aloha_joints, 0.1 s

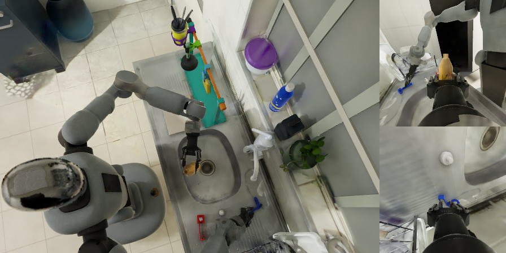R joints -150 -47 73 87 -34 -4 -20, 643 -280 20, 62 11 -78, 21 93 30, 26. L joints 17 -45 34 -81 -43 -14 75, 392 -13 161, -35 -89 -30, -89 42 -20, 53. Camera 347 -166 1444, 8 28 -96, 96 -29 0
[0.297, -0.794, 0.595, -1.420, -0.744, -0.242, 1.307, 0.52, -2.612, -0.812, 1.276, 1.514, -0.601, -0.071, -0.352, 0.26]

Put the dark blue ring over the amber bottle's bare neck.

[0.297, -0.794, 0.595, -1.420, -0.744, -0.242, 1.307, 0.12, -2.628, -0.825, 1.280, 1.492, -0.598, -0.073, -0.343, 0.26]
